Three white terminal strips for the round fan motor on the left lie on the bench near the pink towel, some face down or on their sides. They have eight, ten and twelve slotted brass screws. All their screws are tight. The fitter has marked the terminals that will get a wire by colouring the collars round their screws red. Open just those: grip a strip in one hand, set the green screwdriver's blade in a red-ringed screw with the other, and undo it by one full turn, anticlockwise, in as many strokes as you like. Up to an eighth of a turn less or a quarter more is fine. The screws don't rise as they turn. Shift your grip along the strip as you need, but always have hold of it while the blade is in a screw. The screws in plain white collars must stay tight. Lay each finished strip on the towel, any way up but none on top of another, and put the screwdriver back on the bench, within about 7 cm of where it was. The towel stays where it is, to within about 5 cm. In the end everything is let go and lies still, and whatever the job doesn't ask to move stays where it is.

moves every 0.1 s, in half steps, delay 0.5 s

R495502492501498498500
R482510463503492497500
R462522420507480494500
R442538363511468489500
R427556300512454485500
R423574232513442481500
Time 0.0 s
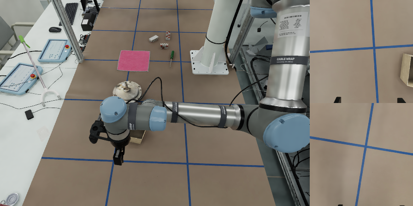C554 R486691730502599514488486598088 L466689323496600496511504599088

R442562273512452485500
R455576225511444483500
R473558291509458488500
R489574231507448486500
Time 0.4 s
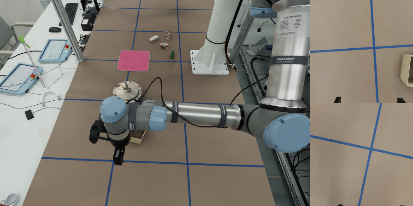C554 R482694722504599517481484597088 L466689323496600496511504599088

R499556290505460491500
R521572220505446487500
R522556280503458491500
R556570207502446488500
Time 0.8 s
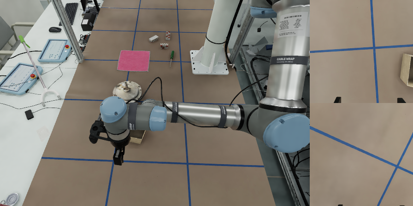C554 R474702693506597523459482589088 L466689323496600496511504599088

R551552271501458492500
R591562205498446489500
R577546270499460491500
R620550212496448488500
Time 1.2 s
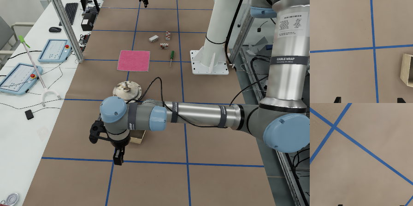C554 R473710664507596527442482579088 L466689323496600496511504599088

R600536279496460492500
R644536229493452489500
R616524293495462492500
R659522252491456490500
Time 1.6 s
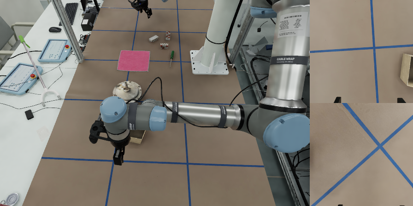C554 R480718634505596529427484566088 L466689323496600496511504599088

R625514314492466493500
R664508284491460490500
R627502338492470493500
R654496321490466492500
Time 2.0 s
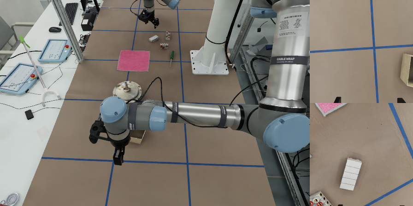C554 R493723603504596528415488551088 L466689323496600496511504599088

R665488320490466492500
R666484331490468492500
R639484362490474492500
R597486406493482495500
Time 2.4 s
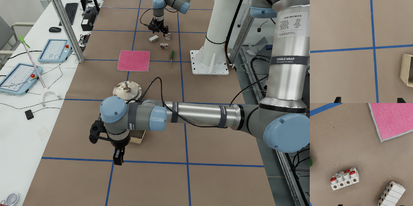C554 R509725578503597526407493537088 L466689323496600496511504599088

R559490445495490496500
R532494471496494499500
R516496485
R507496492
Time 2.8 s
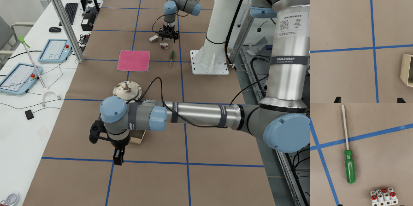C554 R528725557503597523403498524088 L466689323496600496511504599088

R502496494
R501496496
hold
hold
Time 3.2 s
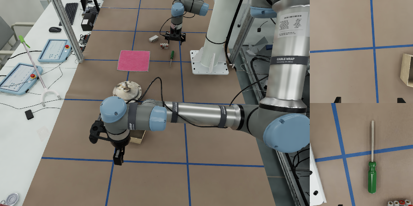C554 R537724549504598521402500519088 L466689323496600496511504599088

hold
hold
hold
R493532495
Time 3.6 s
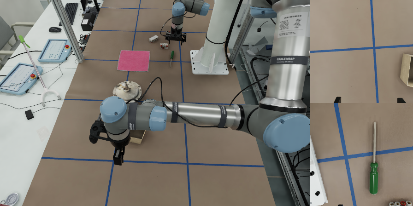C554 R538723548504598520402500518088 L466689323496600496511504599088

R480600486
R469668486
R467686490
R475652497
R484604503
R492560505
R496532505
R500516506
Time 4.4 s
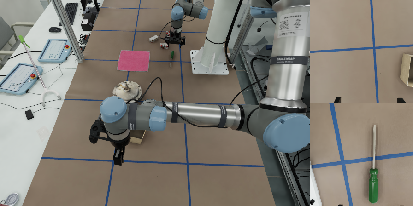C554 R536732546504598520402500518088 L466689323496600496511504599088

R500510506
R500506504
R500504504
hold
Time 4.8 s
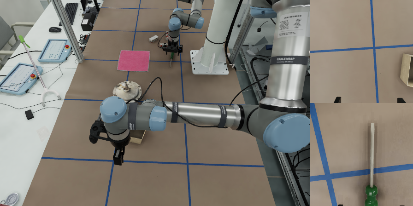C554 R533746545504598520402500518088 L466689323496600496511504599088

hold
hold
hold
hold
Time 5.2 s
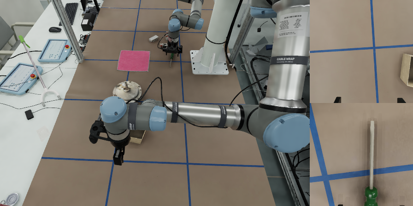C554 R533748546504598520402500518088 L466689323496600496511504599088

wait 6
R501498498500500500460 L500496500500500500463
R501498498500500500460 L500492500500500500463
R501498498500500500460 L500486500500500500463
R501500498 L500482500
R501500498500500500460 L497480501500500500477
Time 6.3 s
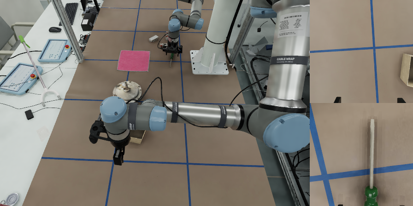C554 R533748546504598520402500518088 L466689323496600496511504599088

R500500500500500500460 L497478501500500500492
R500500500500500500460 L497478501
R500500500500500500460 L497478501
R500500500500500500460 L497478501
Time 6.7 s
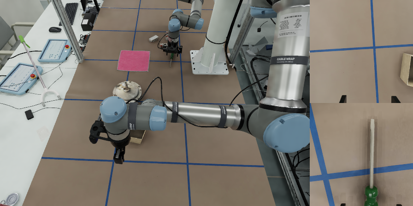C554 R533748546504598520402500518073 L466689322496600496511504599066

R500500500500500500467 L497478501
R500494500500500500477 L497480501
R500488500500500500477 L497482501
R500482500500500500477 L497484501
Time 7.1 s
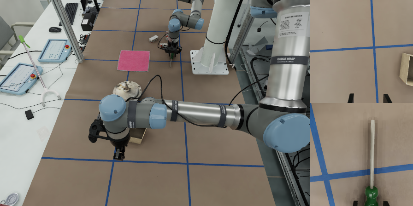C554 R533748546504598520402500518038 L466687322496600496511504599050

R498482499 L497486501
R498478499501514503490 L497486501
R497474501502528505490 L497484501
R497470501503542510490 L497482501
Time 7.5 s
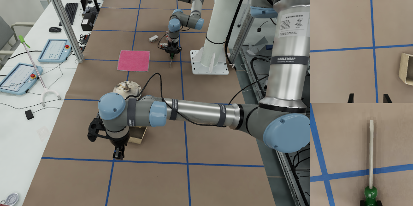C554 R533748546504598520402500518023 L466685322496600496511504599050

R497468501502552511490 L497480501
R497466501502556511490 L497480501
R496466500501558513490 L499478502
R496474500501544509490 L499482502
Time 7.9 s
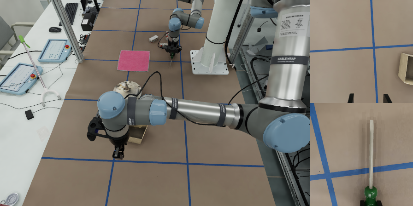C554 R534746546504598520402500519023 L466683322496600496511504599050

R496482500502530507490 L499486502
R497488501500518504490 L497492501
R497494501499510502490 L497494501
R497496501 L497496501
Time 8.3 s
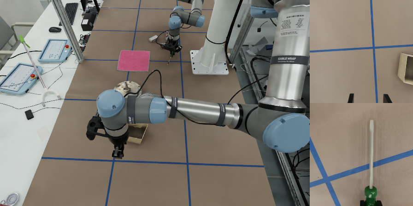C554 R534743546504598521408496538023 L466681322496600496511504599050

hold
hold
hold
hold
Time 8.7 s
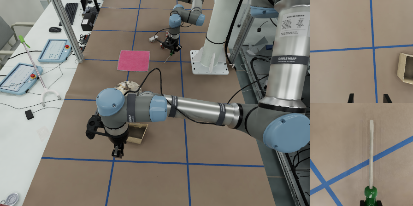C554 R534740546504598521414492551023 L466680323496600496511504599050

hold
hold
hold
hold
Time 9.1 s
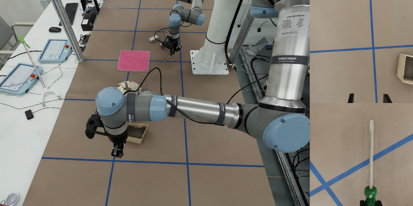C554 R534740546504598520415492553023 L466679323496600496511504599050

R499500497
R498496493500504500490
R495492485497510501490
R491486473495520502490
R486480463490528503490
R480474452488536504490
R475466442483544504490
R471458434482552504490
R467450423480560503490
R464444418478566502490
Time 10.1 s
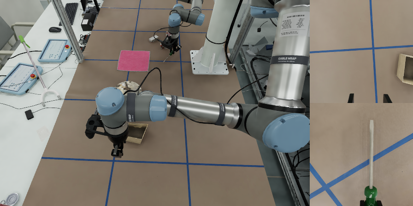C554 R533739545504598519417493556023 L466679323496600496511504599050

R461436411476570502490
R458428405475574499490
R455420402474578497490
R452412399470582493490
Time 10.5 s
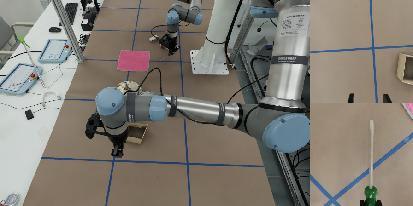C554 R530735538505599512428495570023 L466679323496600496511504599050

R451404396469584491490
R451396396471586487490
R451390396470586484490
R451384396471586481490
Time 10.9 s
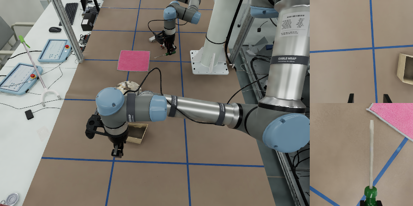C554 R526728528506600501451502587023 L466679323496600496511504599050

R452378399470586478490
R453374403471584474490
R456370407470582472490
R458366412471580468490
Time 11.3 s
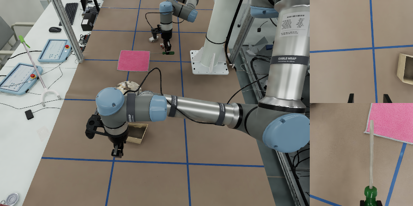C554 R520717516507599486484515598023 L466679323496600496511504599050

R461366417472576466490
R463366422473572464490
R467368428475568465490
R471370436477562464490
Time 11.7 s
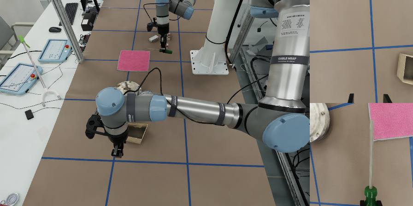C554 R514703504508595471520527594023 L466679323496600496511504599050

R473374441479558464490
R477378447479554464490
R480384452481550465490
R484392458482544468490
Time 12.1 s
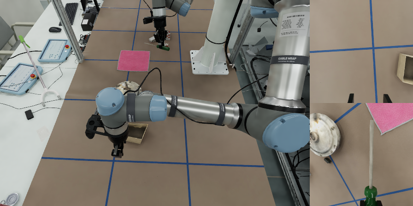C554 R510687494509590457553532579023 L466679323496600496511504599050

R486402463484540468490
R488412468487534472490
R490422475488528474490
R492434480491524479490
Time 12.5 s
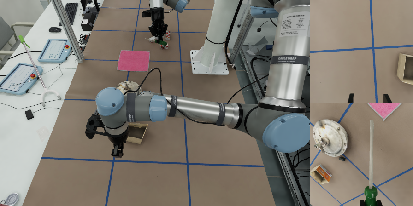C554 R506672487510584447575529560023 L466679323496600496511504599050

R496448483494518483490
R496462488496514488490
R498476493496508492490
R498486495498504495490
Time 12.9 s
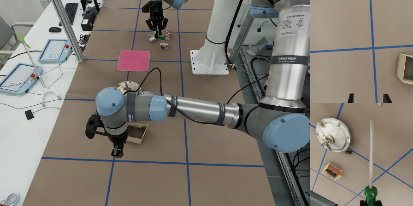C554 R505660482511579440587522544023 L466679323496600496511504599050

R499492497
R499494497
R499496497
hold
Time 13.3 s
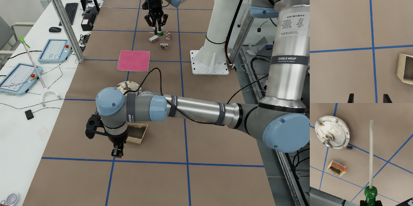C554 R504654480511576436592516536023 L466679323496600496511504599050

hold
hold
hold
hold
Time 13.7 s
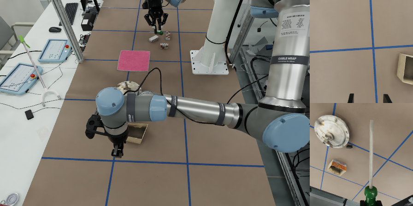C554 R504653480512576436593515535023 L466679323496600496511504599050

L499502504499504502500
L494504517497516503500
L486508537493534506500
L478514564490558509500
L469518595487582512500
L462520629483606517500
L460520664479626522500
L464518700476644525500
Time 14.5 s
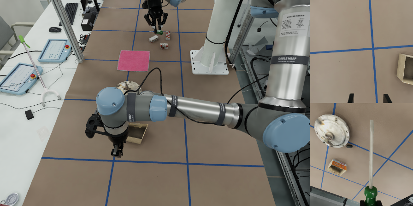C554 R504652480512576436593515535023 L466679323495600496513504599050

L472512735474660531500
L487504769473670537500
L497500714481634529500
L514490736483638534500
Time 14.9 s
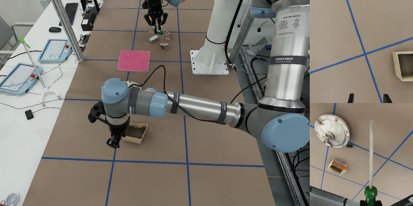C554 R504652480512576436593515535023 L462681333488599494542511590050

L535478756483642541500
L534480707487614534500
L555466736489624541500
L579450756491632548500
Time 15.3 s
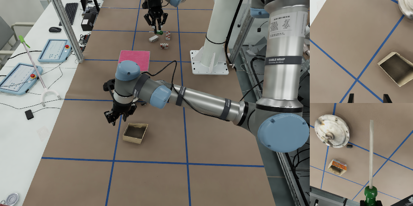C554 R503652480512576436593515535023 L458683360473596496585526546050

L570456708493606540500
L594438727497614548500
L617422736501618556500
L599434686500594545500
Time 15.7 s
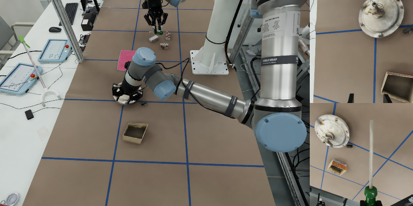C554 R504652480512576436593515535023 L460681387460591508591541493050

L619416696505598551500
L636400692509596557500
L652384693514598561500
L624404649512576549500
